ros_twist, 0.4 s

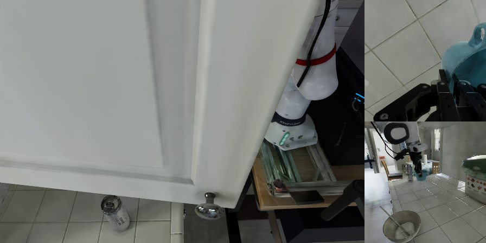R 608 84 126, 22 12 -97, 52 82 22, 4. Camera 422 614 819, -3 -66 -75, -100 4 0

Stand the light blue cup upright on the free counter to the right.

twist: {linear: {x: -0.010, y: -0.121, z: -0.007}, angular: {x: 0.01, y: 0.02, z: -0.08}}
gripper: {position: 0.000}
